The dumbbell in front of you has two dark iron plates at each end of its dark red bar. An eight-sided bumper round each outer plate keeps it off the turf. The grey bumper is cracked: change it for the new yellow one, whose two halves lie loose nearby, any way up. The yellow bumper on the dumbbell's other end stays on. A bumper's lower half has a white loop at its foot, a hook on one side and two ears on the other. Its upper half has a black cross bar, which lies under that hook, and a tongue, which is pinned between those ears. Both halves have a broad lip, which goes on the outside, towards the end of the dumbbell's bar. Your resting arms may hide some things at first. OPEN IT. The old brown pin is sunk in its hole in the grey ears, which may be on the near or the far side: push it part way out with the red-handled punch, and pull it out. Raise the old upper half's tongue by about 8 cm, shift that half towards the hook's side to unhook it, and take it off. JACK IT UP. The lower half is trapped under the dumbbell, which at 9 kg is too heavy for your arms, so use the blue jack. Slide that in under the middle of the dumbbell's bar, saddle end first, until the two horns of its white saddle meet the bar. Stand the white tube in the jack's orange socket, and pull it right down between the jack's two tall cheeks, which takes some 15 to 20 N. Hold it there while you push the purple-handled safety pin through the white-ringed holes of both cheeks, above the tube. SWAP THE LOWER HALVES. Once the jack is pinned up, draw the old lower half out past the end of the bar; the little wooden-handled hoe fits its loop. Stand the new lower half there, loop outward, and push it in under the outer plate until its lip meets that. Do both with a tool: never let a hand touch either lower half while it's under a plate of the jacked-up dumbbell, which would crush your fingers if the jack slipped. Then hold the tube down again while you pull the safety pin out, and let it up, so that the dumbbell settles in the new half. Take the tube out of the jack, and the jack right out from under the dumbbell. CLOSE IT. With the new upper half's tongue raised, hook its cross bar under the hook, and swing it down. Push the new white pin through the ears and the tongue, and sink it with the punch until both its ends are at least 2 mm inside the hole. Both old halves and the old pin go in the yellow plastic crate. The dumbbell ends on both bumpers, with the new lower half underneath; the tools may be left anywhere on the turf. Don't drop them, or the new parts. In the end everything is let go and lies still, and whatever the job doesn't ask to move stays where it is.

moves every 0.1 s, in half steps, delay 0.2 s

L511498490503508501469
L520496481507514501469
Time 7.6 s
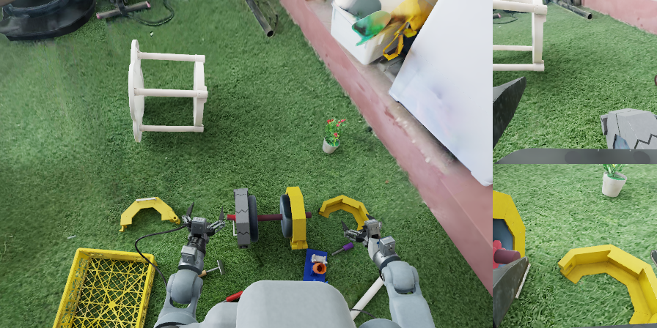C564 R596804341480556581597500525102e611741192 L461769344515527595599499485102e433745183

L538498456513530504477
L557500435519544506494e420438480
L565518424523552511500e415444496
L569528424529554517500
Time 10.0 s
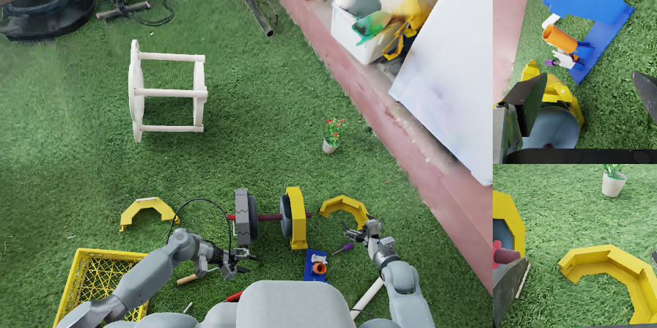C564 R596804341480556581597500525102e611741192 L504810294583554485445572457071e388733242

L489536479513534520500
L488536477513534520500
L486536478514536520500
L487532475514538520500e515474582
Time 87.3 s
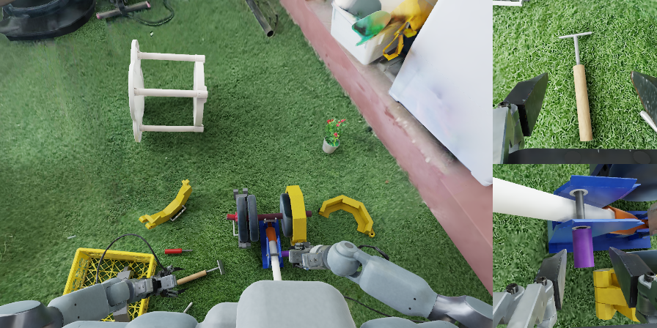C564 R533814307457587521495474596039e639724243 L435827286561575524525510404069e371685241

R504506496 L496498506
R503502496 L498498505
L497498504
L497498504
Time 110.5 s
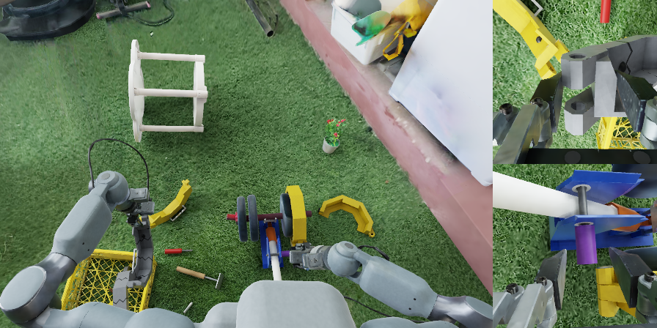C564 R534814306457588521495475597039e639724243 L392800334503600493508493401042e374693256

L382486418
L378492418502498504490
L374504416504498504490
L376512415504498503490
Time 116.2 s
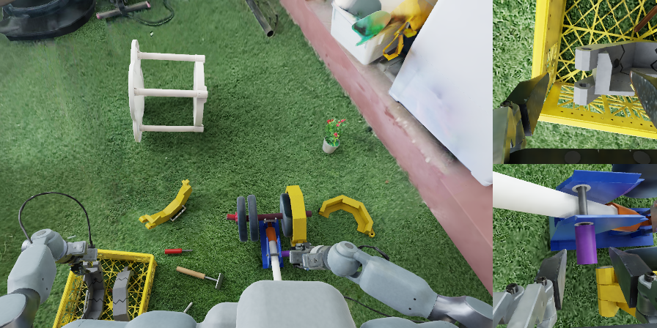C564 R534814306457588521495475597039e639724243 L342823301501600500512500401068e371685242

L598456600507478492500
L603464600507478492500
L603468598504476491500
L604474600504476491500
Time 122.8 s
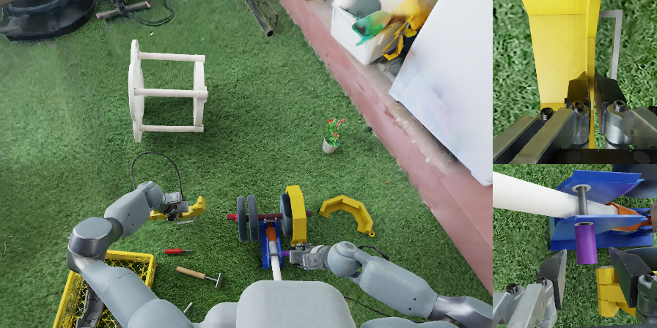C564 R534814306457588521495475597039e639724243 L423845353522597503504502400006e394705291

L531492500507570496495
L529496503509570500495e519506520
L536502504510568502495e522508520
L546506502510566502495
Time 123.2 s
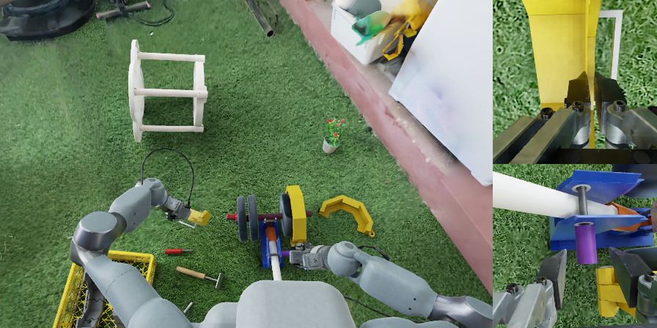C564 R534814306457588521495475597039e639724243 L429843351525597495454508412006e397703295

L559512497510568506495
L565514496510570511495
L583522491513568512495
L592528487513566513495
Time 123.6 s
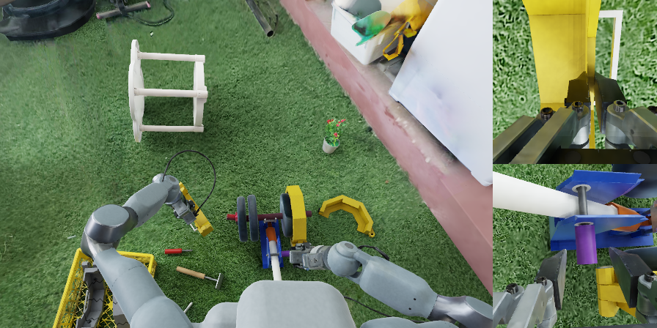C564 R534814306457588521495475597039e639724243 L437846351516598492417509446006e403704300

L587532481513552512495
L580530482512540510495e541524519
L542536485505522506495
L523540488500508500495
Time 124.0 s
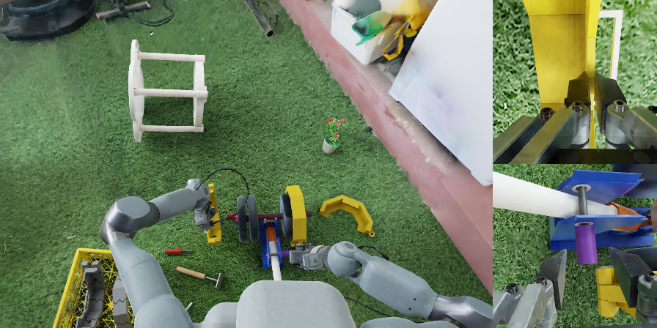C564 R534814306457588521495475597039e639724243 L453852349503600498401503486006e413706307

L501530502
L496518504
L499508503501500502518
L501502502500500500518
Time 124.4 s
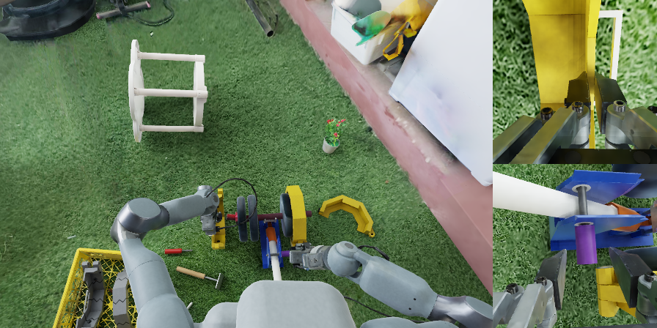C564 R534814306457588521495475597039e639724243 L457858347502600499400502493006e417711308

L501500502500500500515
hold
hold
hold
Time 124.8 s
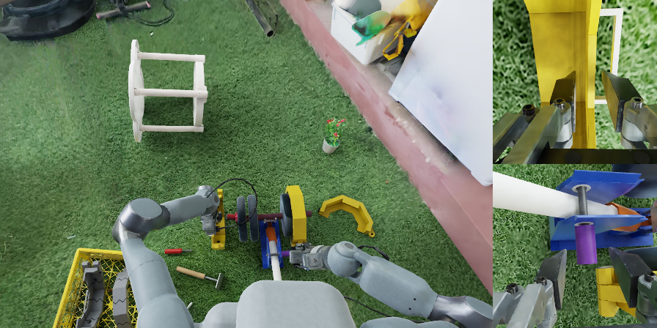C564 R534814306457588521495475597039e639724243 L457859348501600499400501493022e418711308

hold
L502486499
L502472499
L501444497499498498500
L498424492498496496500
L488418468491480491540
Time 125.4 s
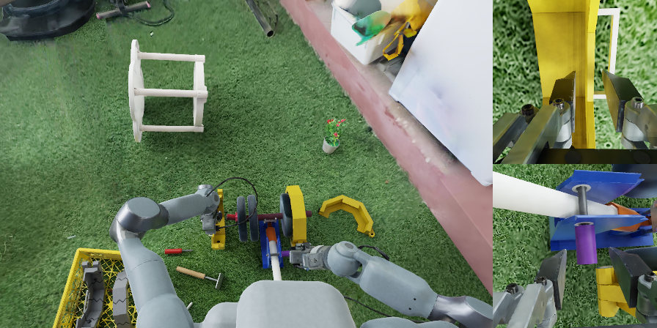C564 R534814306457588521495475597039e639724243 L457855347501600499400501492023e415709308

L481420440484464486540
L468424420479454481537
L467422413477448480518
L465432410474446480507
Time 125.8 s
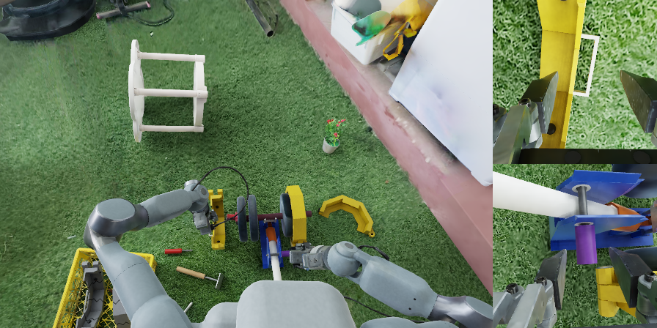C564 R534814306457588521495475597039e639724243 L453839339509599492404506472058e403699301

L467444413476446479500e420482399
L463462409476444479500e429492395
L464474406474444480500
L464490406475446481500
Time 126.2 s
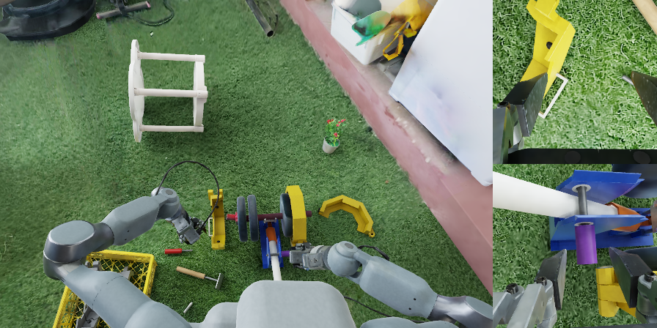C564 R534814306457588521495475597039e639724243 L445826322529594482425511435070e386693284

L462500412475448481500
L466510419478456484500
L466518437483464488500
L479514455487476493500
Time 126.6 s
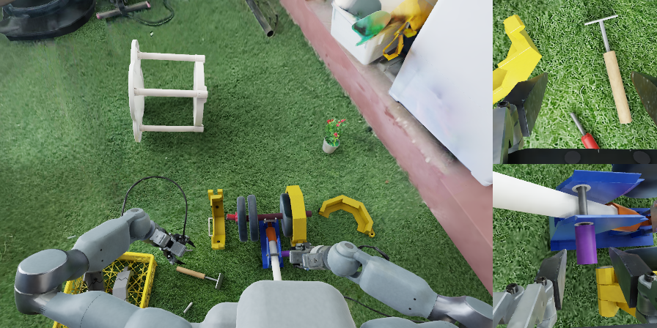C564 R534814306457588521495475597039e639724243 L439824305550585481457506410070e377691267

L482512469492484497500e494506476
L494504488496492497500
L495502494
hold
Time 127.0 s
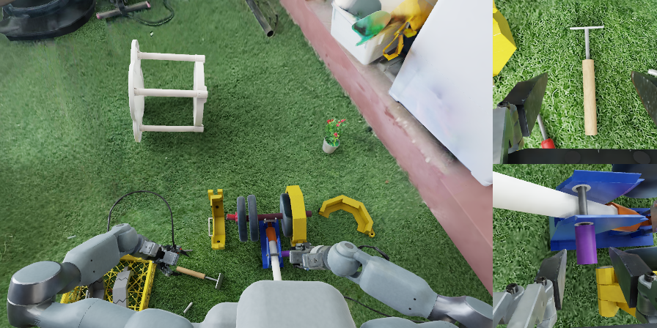C564 R534814306457588521495475597039e639724243 L435826298557581483471501404070e375691261

hold
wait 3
L497512499501500502472
L496524497501500502472
L496558493498500501480
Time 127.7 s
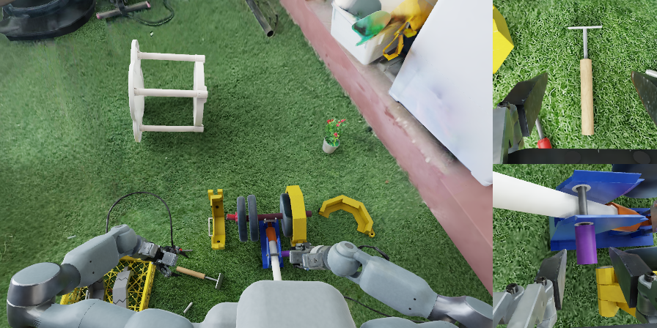C564 R534814306457588521495475597039e639724243 L434827297557581484472500404066e375692261

L495588491498500501495
L495602489
L493604490
L500584491e529566521
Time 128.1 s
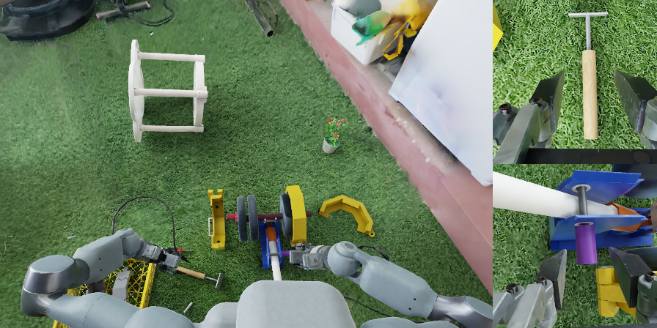C564 R534814306457588521495475597039e639724243 L435839297557580484473501404043e378699267

L508564489e522552507
L519546493
L527540491
L525538492
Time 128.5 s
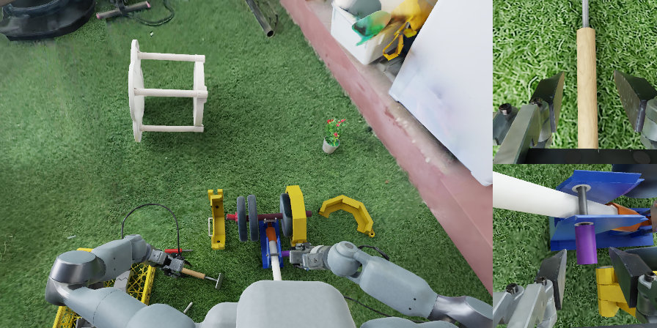C564 R534814306457588521495475597039e639724243 L436854295557581484473500404043e384710272

L524538490
L519528493
L512520494
L504510500500500500460
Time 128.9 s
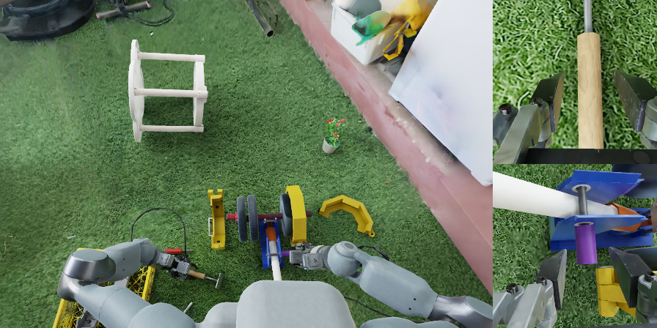C564 R534814306457588521495475597039e639724243 L441862294557581484473500404043e388716274

L502504499500500500460
L503500501500500500470e497504490
L504500500500500500481
L502500499500500500481
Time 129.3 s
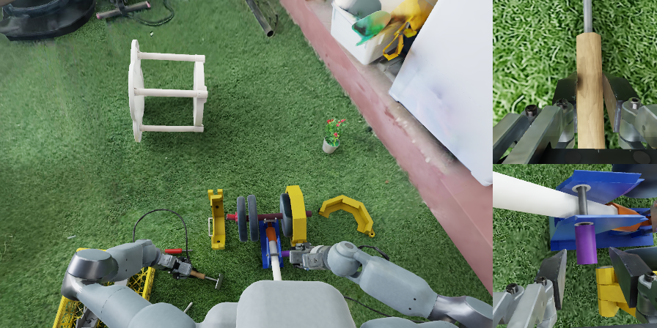C564 R534814306457588521495475597039e639724243 L441863293557581484473500404020e389718275

L501500497500500500481
hold
L502484499
L500468500
L487446518499506507490
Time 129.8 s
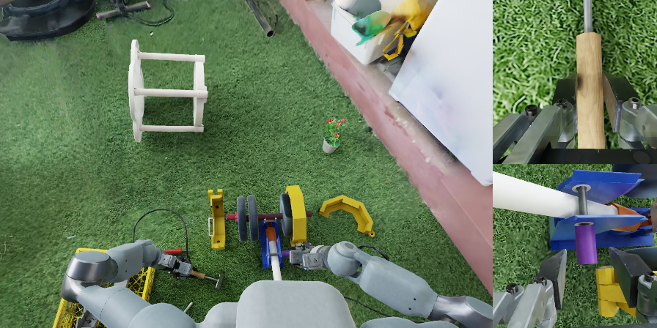C564 R534814306457588521495475597039e639724243 L442863293557581484473500404020e388717273

L476430532500510513490
L458422564504514521490
L442422576503516528490
L438434599503508528490
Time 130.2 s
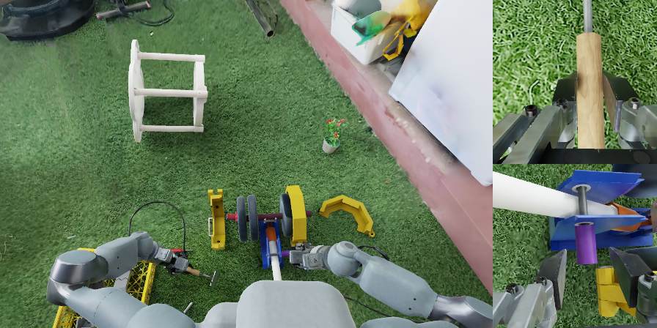C564 R534814306457588521495475597039e639724243 L435853297548585481469496405020e383709272

L435448607505498527490e500482509
L443480618506478524490e511506517
L458504629508462521490
L478524621511454517490
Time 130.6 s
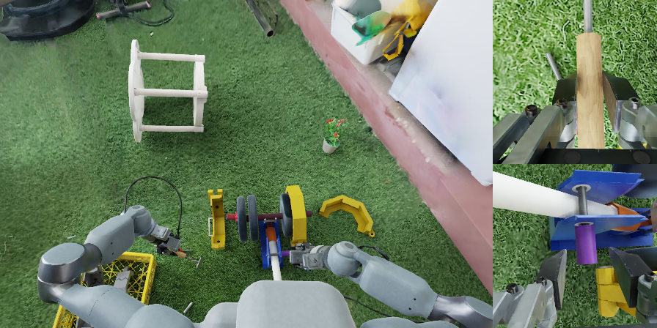C564 R534814306457588521495475597039e639724243 L422842316530594481469491405020e382702274

L494528615514450515490
L517534579510466511490
L536536549507482505490
L535532520504492503490e521532510
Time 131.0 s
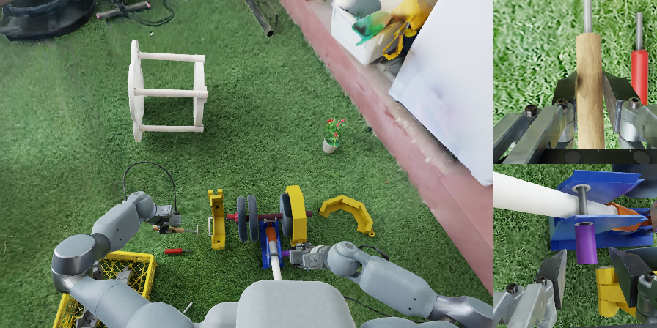C564 R534814306457588521495475597039e639724243 L418846340522598497502497400020e387707280

L524524503e513526503
L513512500
L507504501
hold
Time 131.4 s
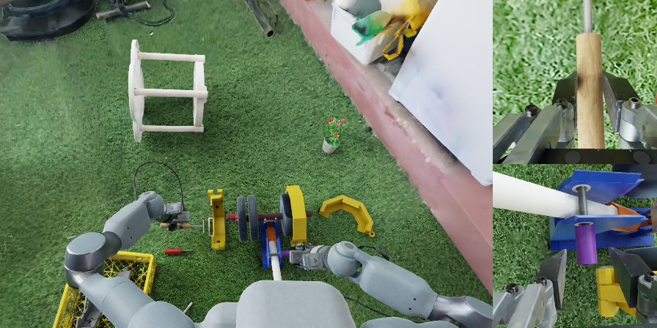C564 R534814306457588521495475597039e639724243 L423851344520598501508499400020e390712282

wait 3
L512500501
L521500503
L535500502
L539498502
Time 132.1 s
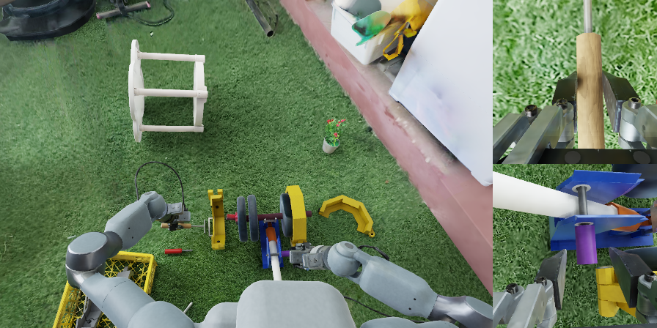C564 R534814306457588521495475597039e639724243 L424852344519598501509499400020e391713283

L544498502
L551496503
L561494505
L561494505
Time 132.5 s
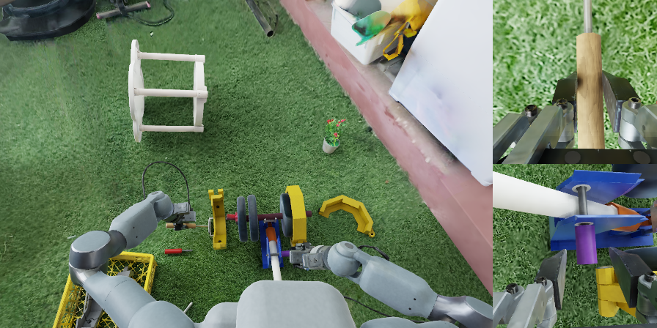C564 R534814306457588521495475597039e639724243 L430852344518598501509499400020e392714284

L556496505
L555496503
L558494504
L560494503
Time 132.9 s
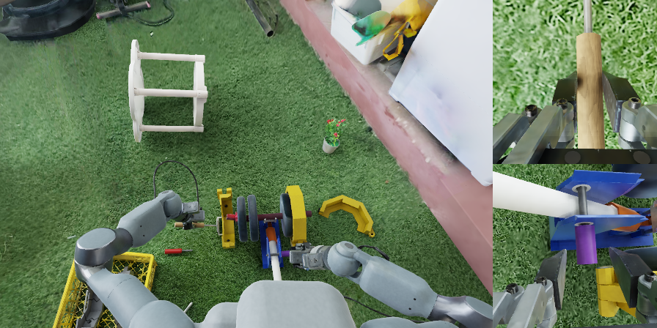C564 R534814306457588521495475597039e639724243 L439852345519598501509499400020e395715286

L558494504
L555496503
L544496502e511516504
L537494502e509514500
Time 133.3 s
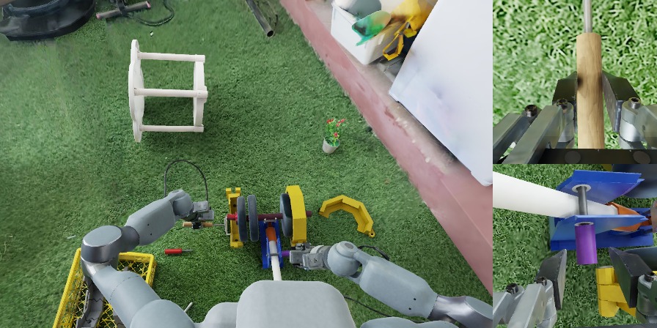C564 R534814306457588521495475597039e639724243 L448852346519598501509499400020e397717288

L529496499
L529498499
L527498500
L521498498
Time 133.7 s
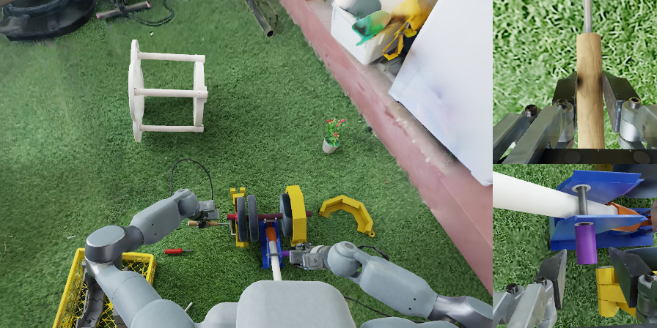C564 R534814306457588521495475597039e639724243 L453851346519598501509499400020e399719289

L516498496
L512498496
L512498496
L510498497
